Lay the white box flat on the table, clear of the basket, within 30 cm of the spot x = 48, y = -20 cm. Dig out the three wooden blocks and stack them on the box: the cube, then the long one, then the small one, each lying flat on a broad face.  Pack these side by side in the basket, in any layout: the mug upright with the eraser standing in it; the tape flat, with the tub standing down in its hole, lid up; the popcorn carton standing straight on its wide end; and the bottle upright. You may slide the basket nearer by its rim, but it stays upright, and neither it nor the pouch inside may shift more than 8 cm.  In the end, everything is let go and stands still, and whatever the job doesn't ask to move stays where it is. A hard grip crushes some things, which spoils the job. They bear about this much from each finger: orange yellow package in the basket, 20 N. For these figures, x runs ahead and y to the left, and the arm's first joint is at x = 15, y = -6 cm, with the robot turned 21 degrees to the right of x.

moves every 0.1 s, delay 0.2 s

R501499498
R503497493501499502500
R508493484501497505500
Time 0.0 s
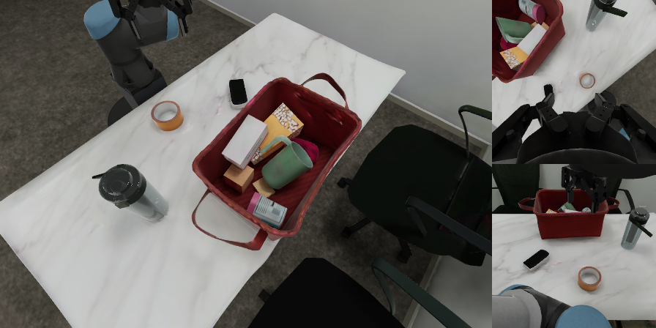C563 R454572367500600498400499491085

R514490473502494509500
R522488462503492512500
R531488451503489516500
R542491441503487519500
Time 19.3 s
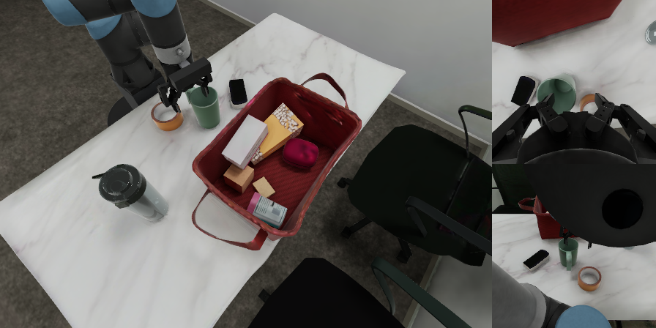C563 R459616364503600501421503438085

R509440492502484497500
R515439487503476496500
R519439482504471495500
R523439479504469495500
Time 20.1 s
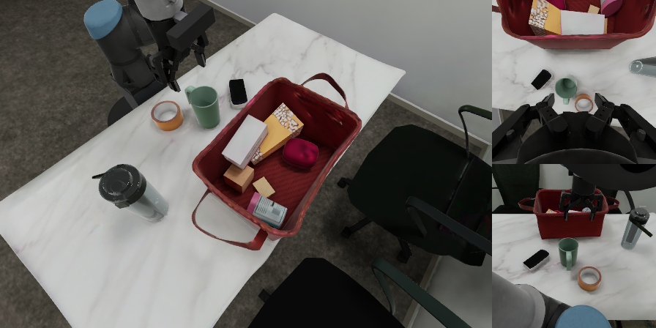C563 R466589357507600507447509416085

R533441470505466495500
R534441469505466495500
R535441468505466495500
R535442467505466495500
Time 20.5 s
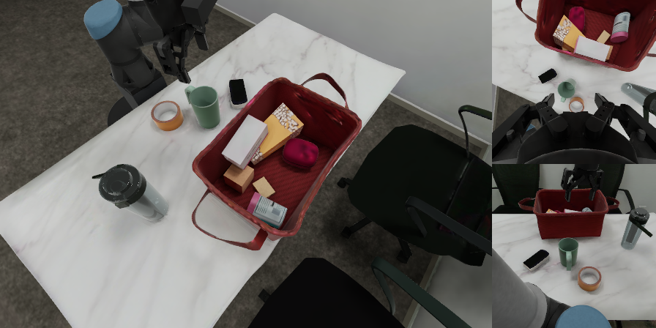C563 R473575350508599513472514405085

R536442467505466495500
R528456475504474496500
R520471483503483497500
R512484490502490499500
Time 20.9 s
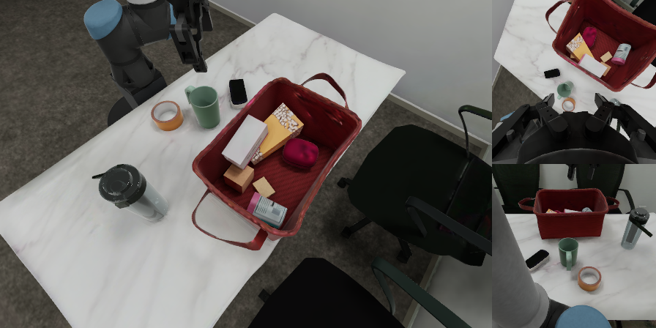C563 R481561342508598519500519402085

R506493495501495499500
R503498497
R502500498
hold
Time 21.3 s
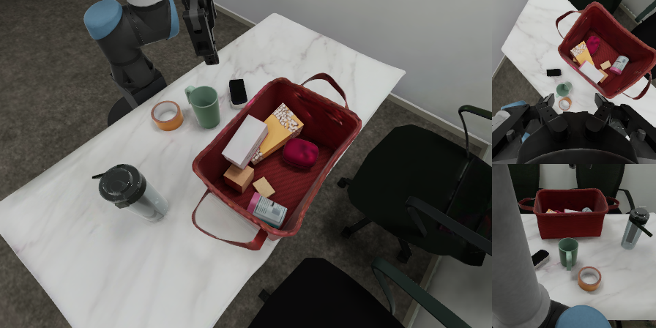C563 R484556340508598520508520402085

hold
hold
hold
R501504499500499500500
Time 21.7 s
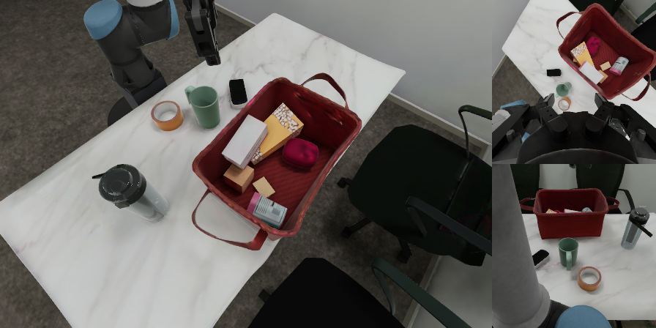C563 R485557339508597521509520403085

R505513494500494500500
R510528486501486499500
R517546479502478498500
R523564472503469497500
R527580468504462496500
R530594468505457495500
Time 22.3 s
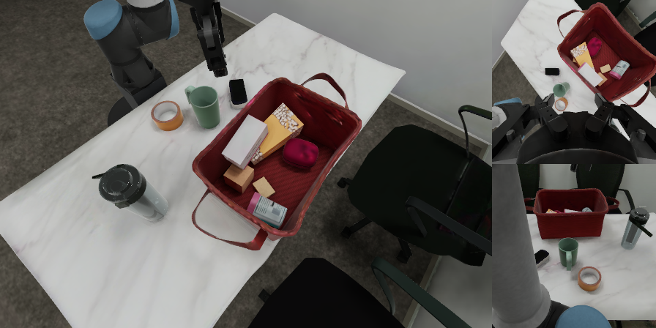C563 R488566335506597523525521406085

R530603470506455495500
R529607474507454494500
R526605479507456494500
R522598484507460494500
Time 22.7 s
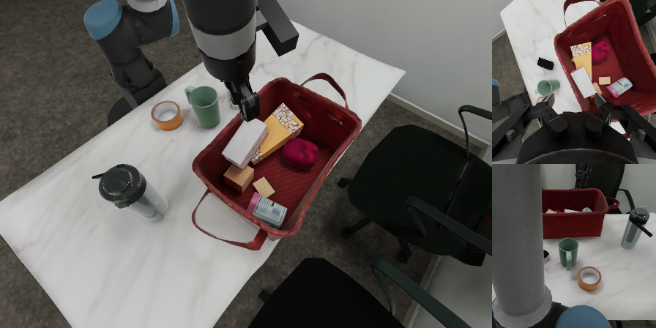C563 R496589327501596529558523422085

R517584489506466494500
R512564494505474496500
R507543497503483497500
R503526499502490499500
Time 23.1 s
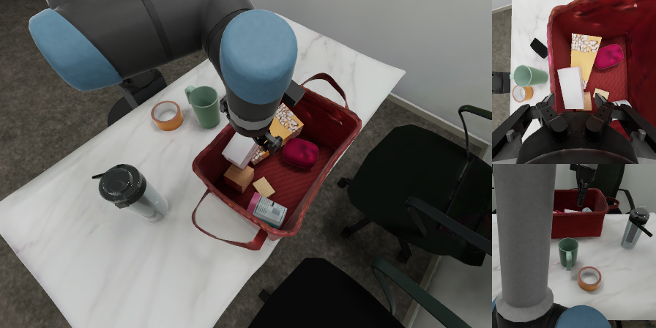C563 R500608324497594533578523442085

R501514500501495500500
R500508501
R499504501
R499503501
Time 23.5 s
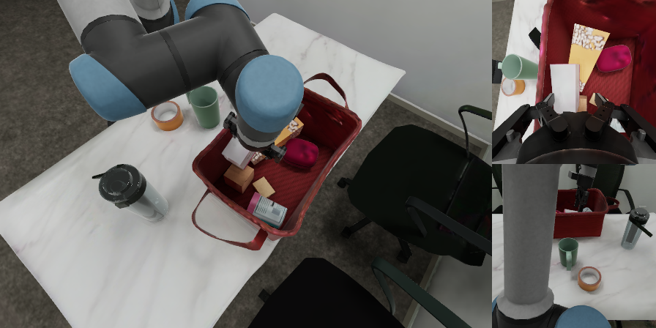C563 R501613323495594534583523449085

R499502500
hold
hold
hold
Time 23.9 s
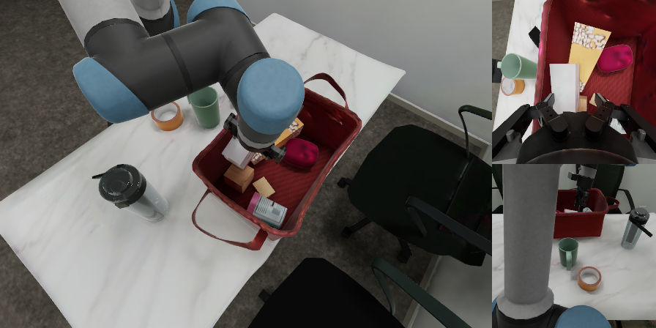C563 R501614323494594534583523449085

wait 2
R500504503500501498500
R500510505499501496500
R501511506499501496500
R501511505499501497500
R501509504
R501509503
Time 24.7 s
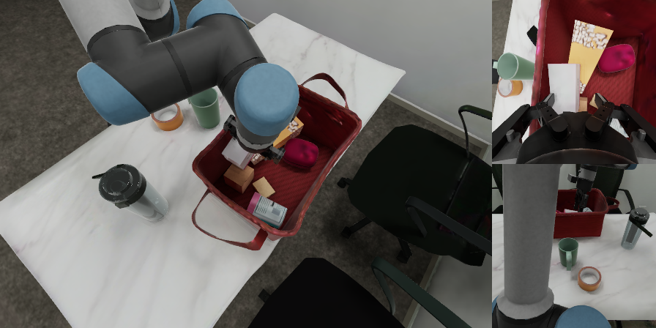C563 R501618325497594534583521449085

R502506501
R502504500
R507502497
R512501493
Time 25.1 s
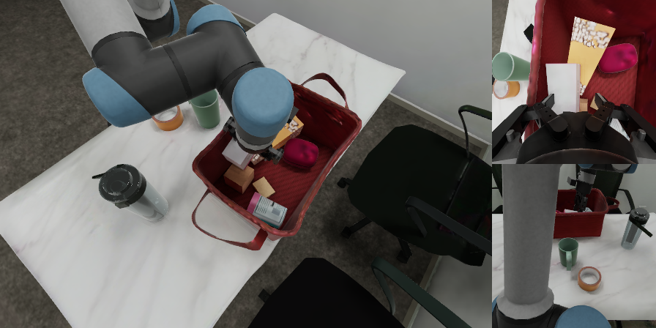C563 R501619325497594533583521449085

R515501491
R519500488
R520499487
R521499486
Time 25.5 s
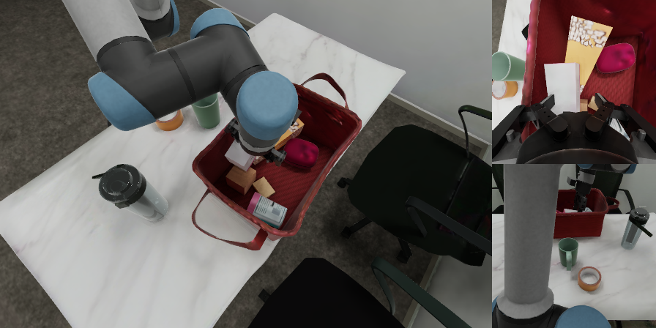C563 R504620323497594533583521448085

R517499489
R513499492
R508499495
R504495497
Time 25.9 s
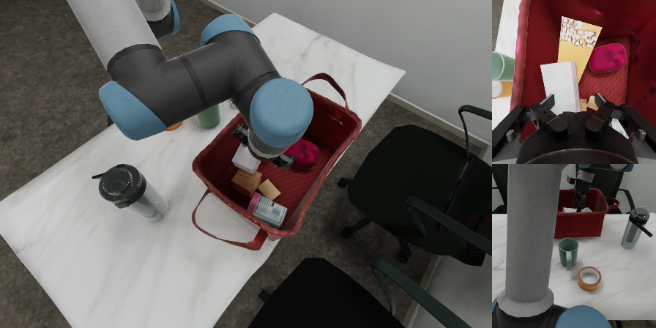C563 R508620321497594533583521448085

R502490497
R501488501499501498500
R501487505498501496500
R501487508496502494500
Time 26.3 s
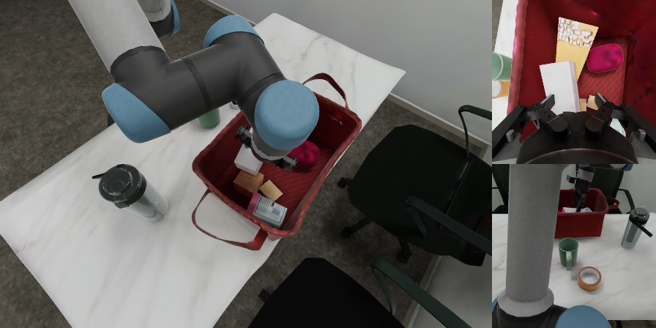C563 R508619320497594533583521448085

R501488510496502494500
R501489511496502494500
R501490510496502494500
R500491509496502495500
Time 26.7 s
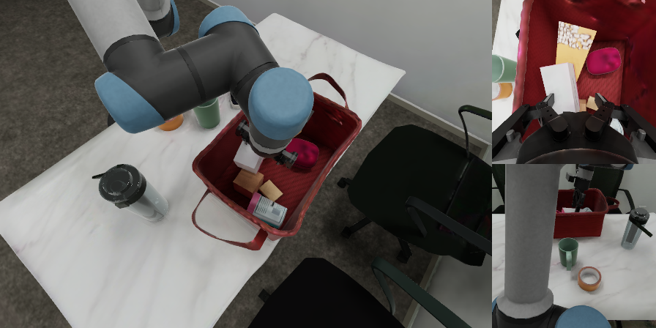C563 R509617322502595531583516447085

R500491508497502495500
R500491508497502495500
R500491507497502495500
R500492506497502496500
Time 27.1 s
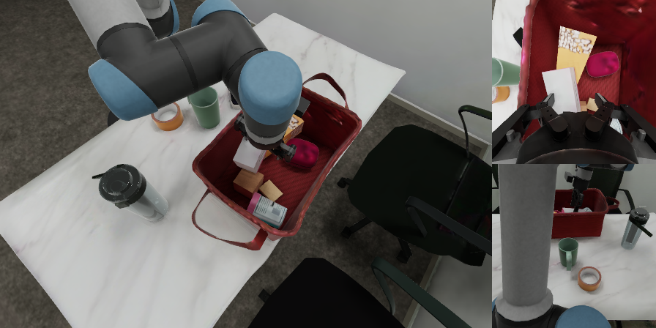C563 R509616325506596528583511446085

R500492505497502496500
R500492505497502497500
R501493504498501497500
R501493504498501497500
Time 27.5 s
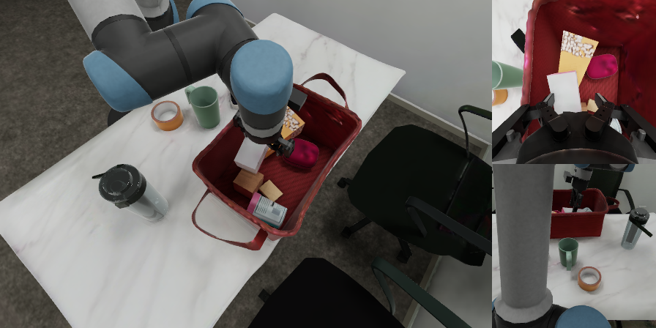C563 R509615326508596526583508445085

R501493504498501497500
R501493504498501497500
R500493503498501497500
R500494503498501497500
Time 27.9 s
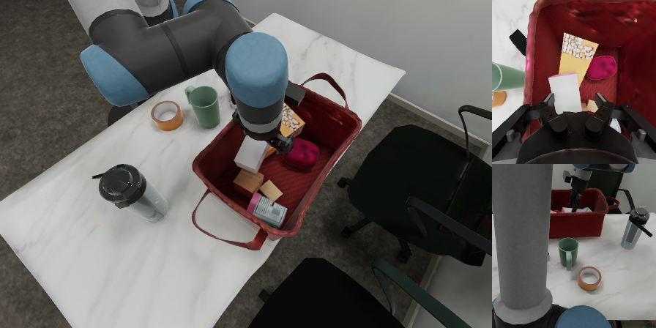C563 R509614327511596525583505444085

R500494503498501498500
R500494503498501498500
R500494503
R500494503499501498500
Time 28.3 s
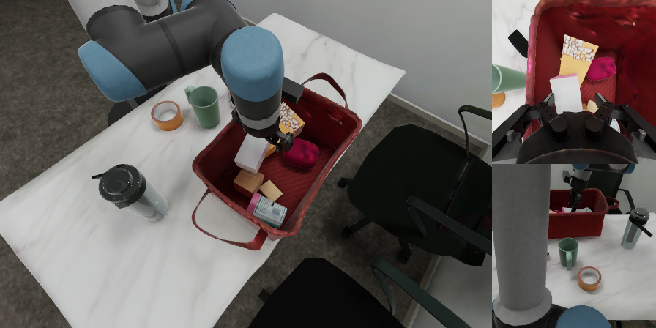C563 R509614328512596524582504443085

R501493503499501497500
R501494503499501497500
R501494502
R501495501
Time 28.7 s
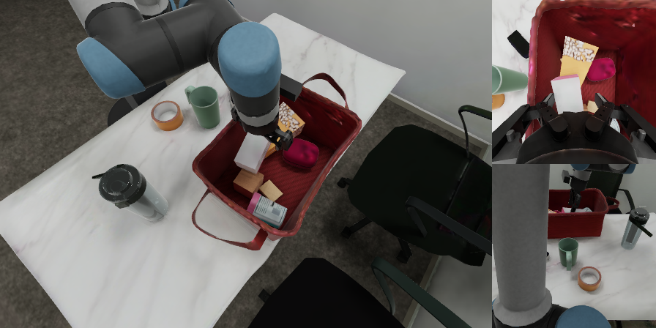C563 R509613329513596523582502443085

R500495500
R500495500
R500496499
R500497499
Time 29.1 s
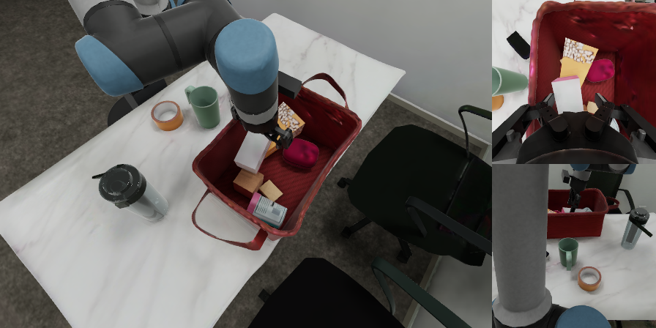C563 R509613329515596523582501443085

hold
hold
hold
hold
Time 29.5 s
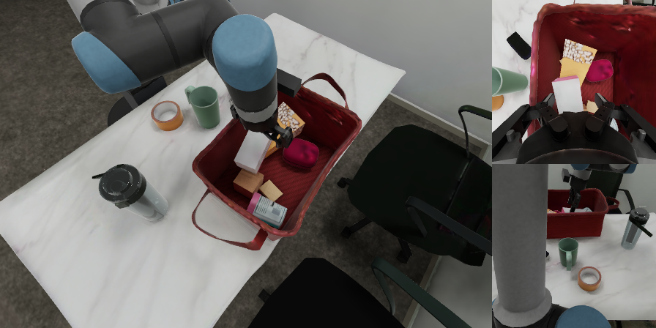C563 R509612329515596522582500442085

hold
R497502497499497501500
R495504493499494501500
R493505490499492502500
R493505490499492501500
R493506490499491502500
R493506490499492501500
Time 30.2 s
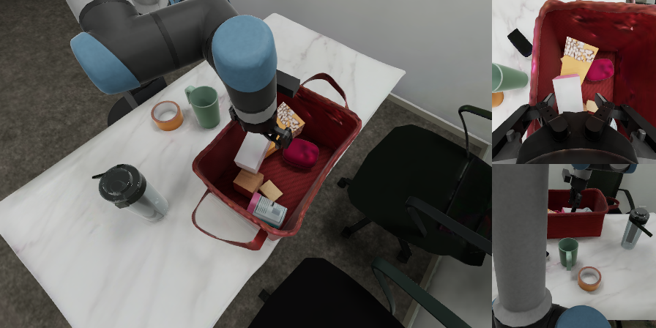C563 R508612327513597522585500447085

R494507490499492502500
R494507491500492501500
R494507491500493501500
R495506493500494501500
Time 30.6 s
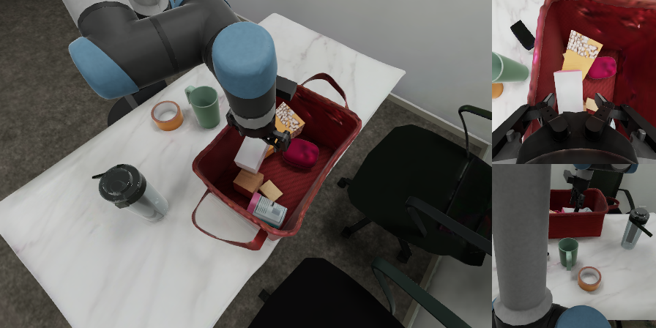C563 R506613325511597522588501452085

R497506495500496501500
R498507497
R499508499
R500508500
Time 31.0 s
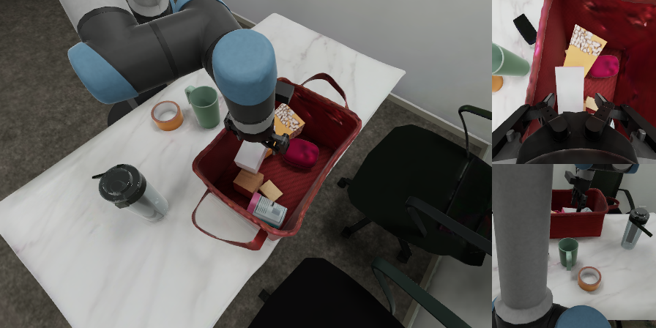C563 R505614324510597522590501456085

R500508500
R500509501
R500509502
R500509502
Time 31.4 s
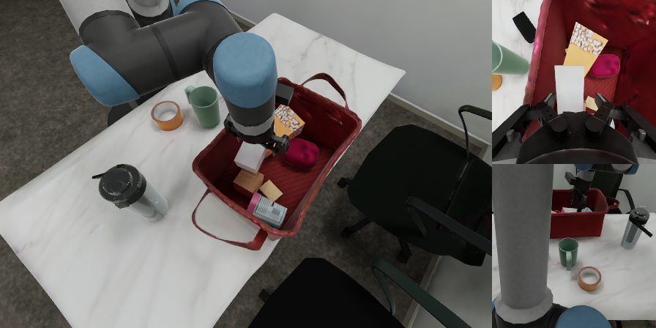C563 R505615324510597522590501456085

R500509502
R500508502
R500508502
R501508503
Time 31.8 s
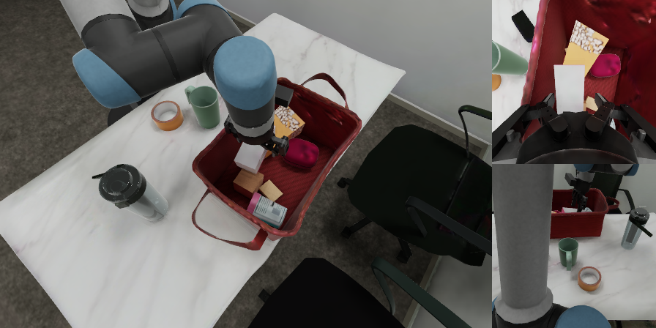C563 R505616324510597522590501456085

R501509503
R501509503
R501509503
R500509503
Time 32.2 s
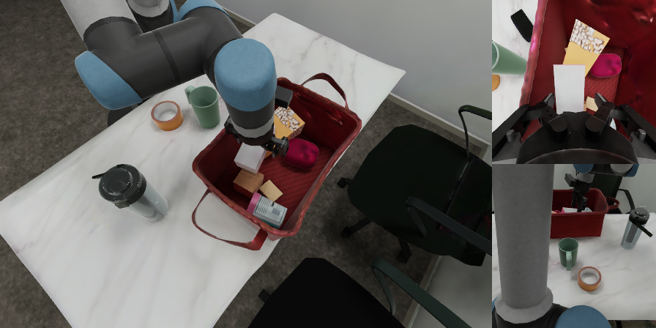C563 R505617324510597522590501456085

R500508503
R500506502
R500505502
R500505502
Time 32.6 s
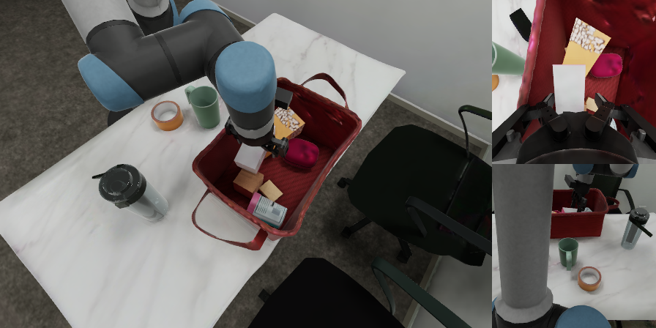C563 R505618324510597522590501456085

R500504502
R500503501
R500502501
hold
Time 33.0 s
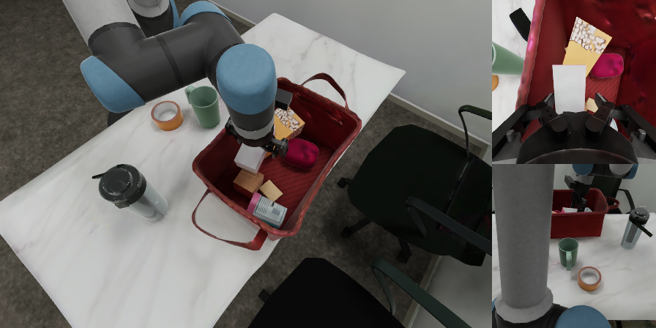C563 R505619325509597522590501456085

hold
hold
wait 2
R500499499500500500465
R500499499500500500465
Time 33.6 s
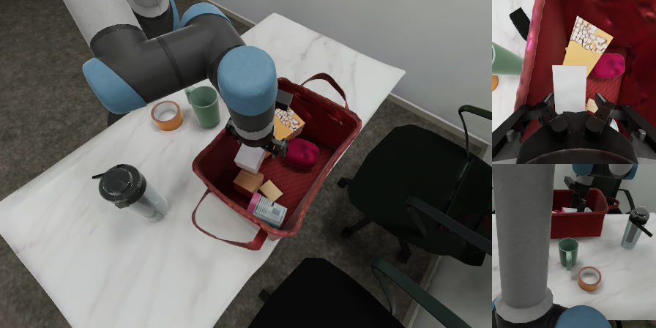C563 R505619325509597522590502456085

R500499499500500500465
hold
R500499499500500500478
R500499499500500500494
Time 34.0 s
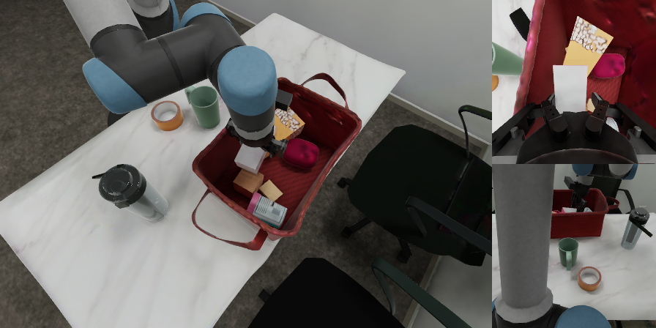C563 R505619325509597522590502456057

R500497500
R500497500
R500497500
R500497500
R500497500
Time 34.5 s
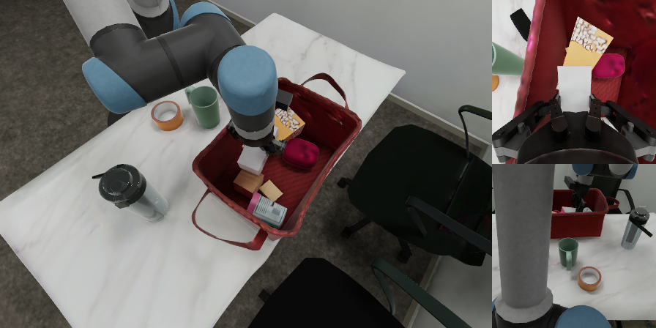C563 R505619325509597523590502456051

R500497500
R500498500
R500486499
R500474499
R500463500
R500455500
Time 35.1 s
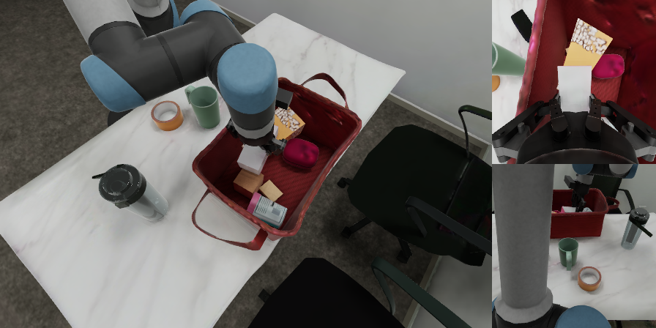C563 R505616325509597523590502456051

R491448501
R482443501
R470439502
R461436503
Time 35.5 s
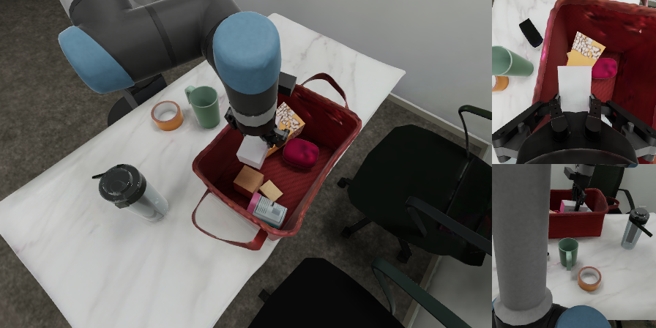C563 R505606325509597522590502456051

R452435504
R447435505
R442435505
R439435505
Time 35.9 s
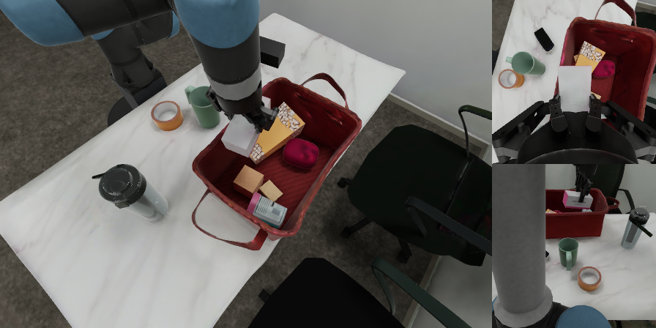C563 R495591326509597522590502456051

R436434505
R450450504
R449450505
R464465504
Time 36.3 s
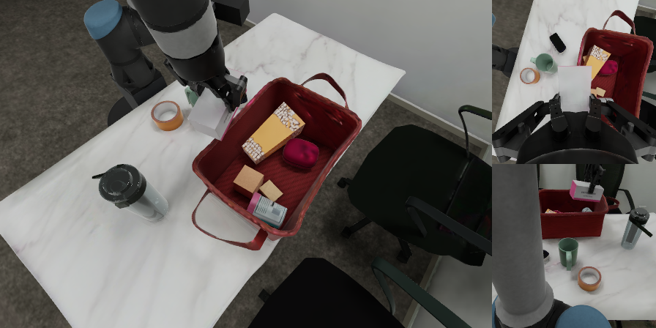C563 R481575327509597522590502456051

R475476502
R485486501
R492494500
R496497500
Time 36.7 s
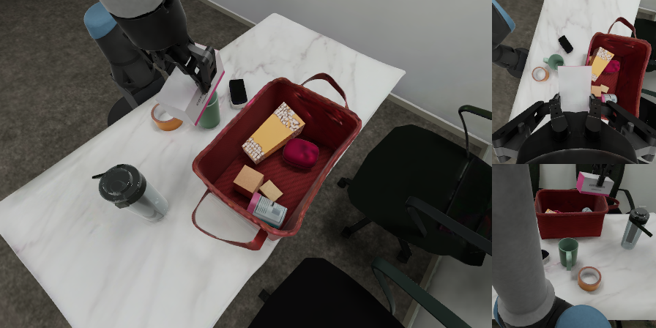C563 R473567328509597522590502456051

R498499499
hold
hold
hold
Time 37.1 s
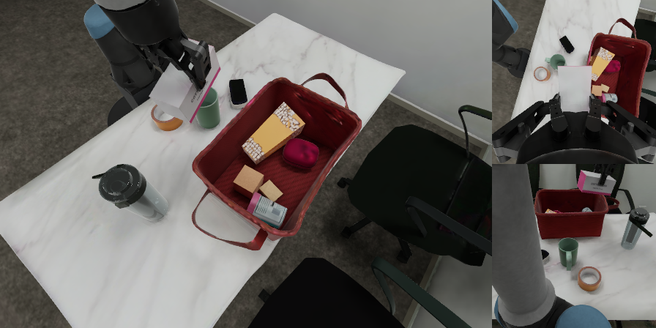C563 R472566328509597522590502456051

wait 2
R500505499
R497515495499502501500
R493531490498504502500
R487550485497508503500
R480569481495511503500
R473585481494514504500
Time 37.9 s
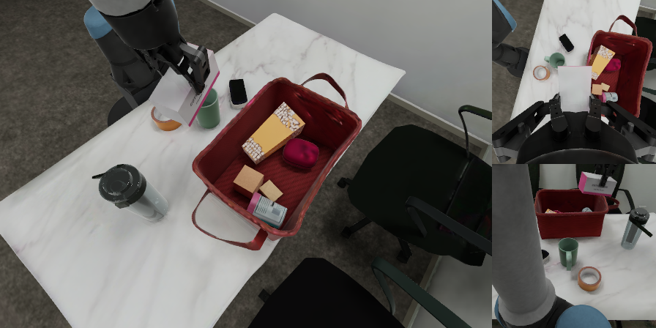C563 R470571326509598520589502454051

R467598483493516505500
R461607489493518505500
R456611496493519506500
R453610505493520505500
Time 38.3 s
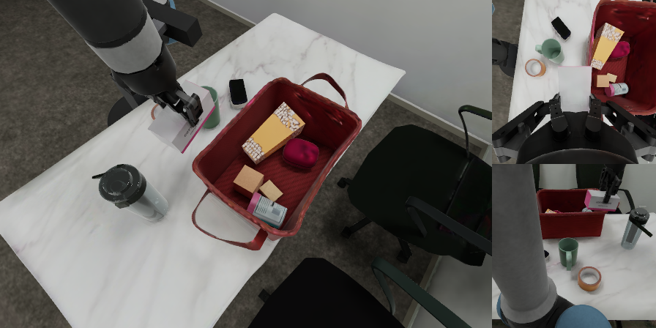C563 R463593321507599513582502443051

R452606513493520505500
R453597521493519505500
R456586526493518505500
R461573528494516504500
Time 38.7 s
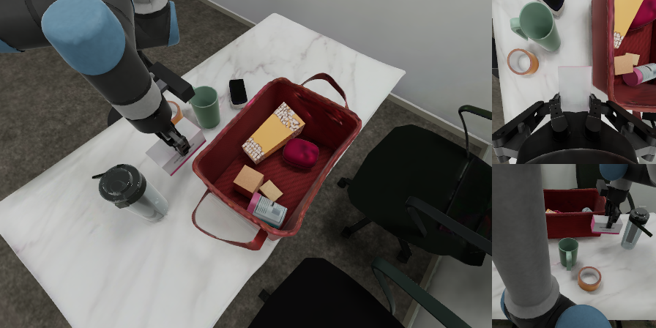C563 R453615322505600507573501432051

R468559527495513504500
R476543523497510503500
R485528517498506502500
R491517511499504501500
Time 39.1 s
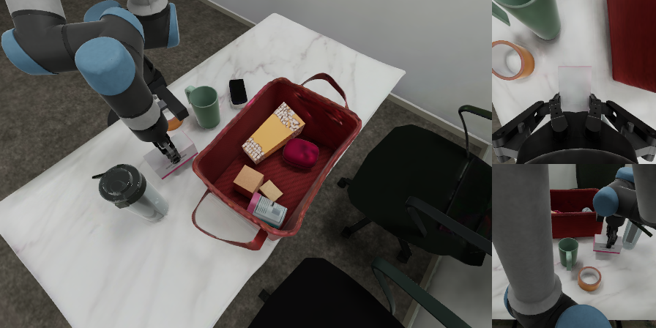C563 R444631328502600501564499423051

R495510507
R498506505
R499504504
R499503503
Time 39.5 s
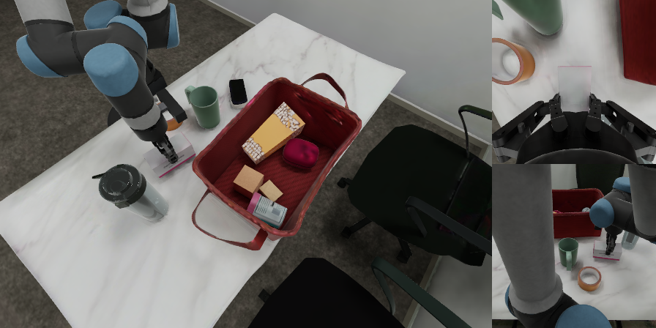C563 R442635330501600499562499421051

R499503502
R499502502
hold
hold
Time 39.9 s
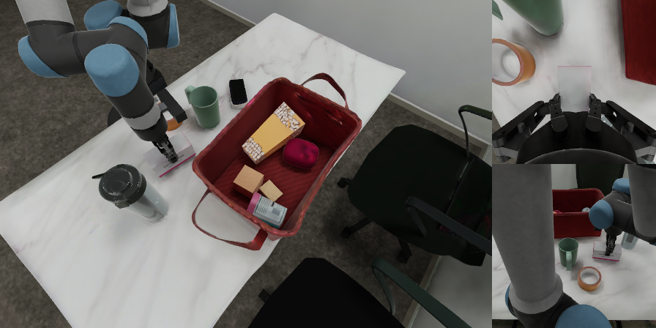C563 R442635331501600500561499421051

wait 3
R501501499
R501502499499500499500
R501502499
R501502499
R501503499
R501502499499499499500
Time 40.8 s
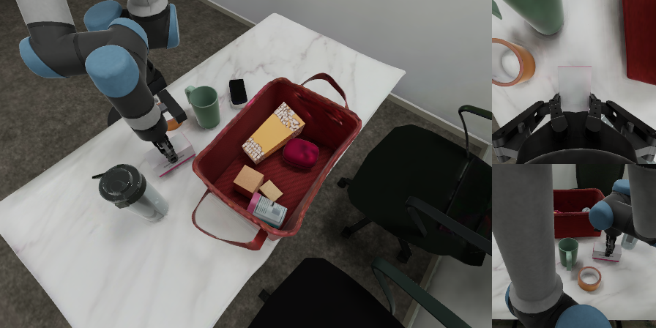C563 R442636331502600499561498421051

R500503500
R500503500498499499500
R500503500
R500503500
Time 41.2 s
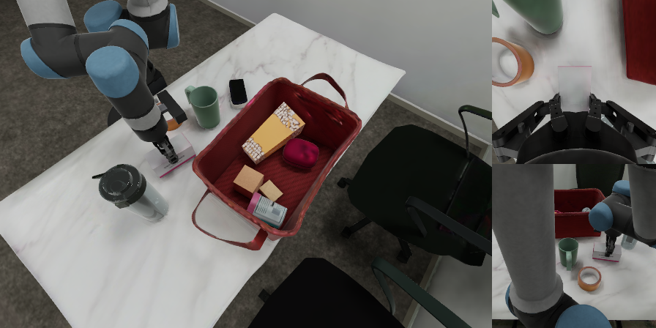C563 R442637331502600499561498421051

R501503500499500498500
R501502500
R501503500
R501503499499500499500
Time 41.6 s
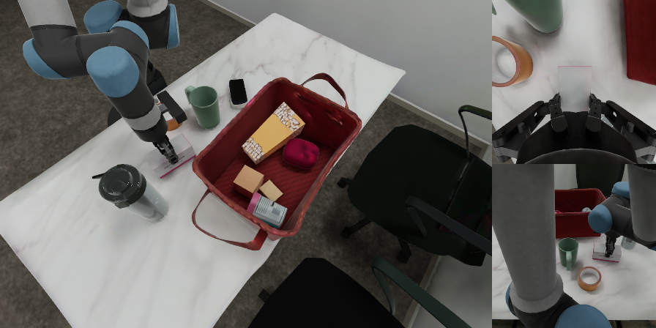C563 R442637331503600497562496421051

R500503499
R500503499498500499500
R500503500
R500500500500500500500
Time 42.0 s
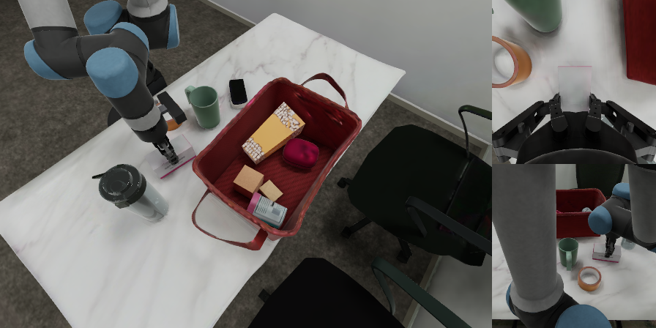C563 R442638330504600496561495421051

hold
hold
R500498500
R500498500
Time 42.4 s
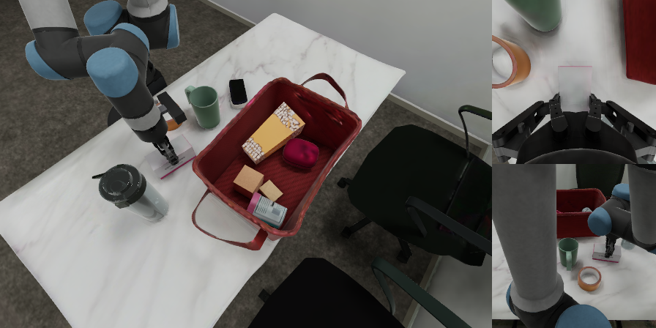C563 R442638331504600496561495421051

R501498499
R501498499
R501498499
hold
